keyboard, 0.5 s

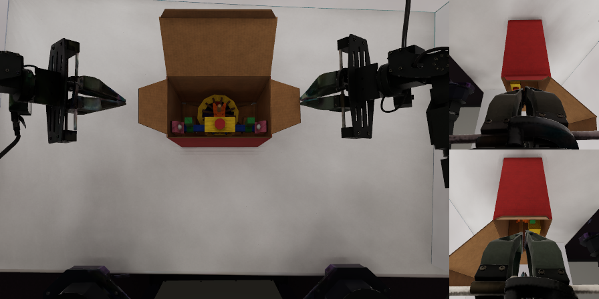R 151 549 121, -58 82 -1, 1 0 -100, 0. L -171 552 118, 66 75 1, 0 -1 100, 0. Camera 854, 1 100 7, 100 -1 0

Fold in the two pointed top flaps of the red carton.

R> d24 f22 j12 L> a5 f38 s1 l11
